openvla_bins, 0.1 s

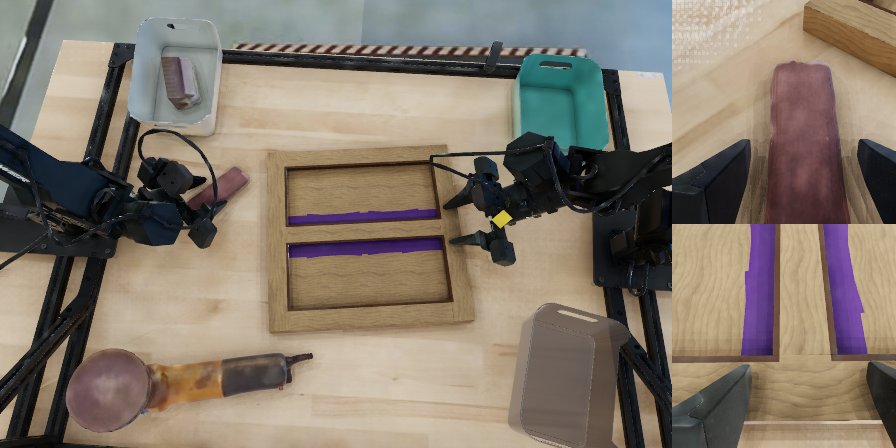R 199 0 817, -72 29 63, -6 -93 36, 57. L -219 -54 843, 56 -27 78, 68 69 -25, 54. Camera 795, 1 -36 -93

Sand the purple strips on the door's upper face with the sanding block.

128 128 128 128 128 128 177 128 128 128 128 128 128 36
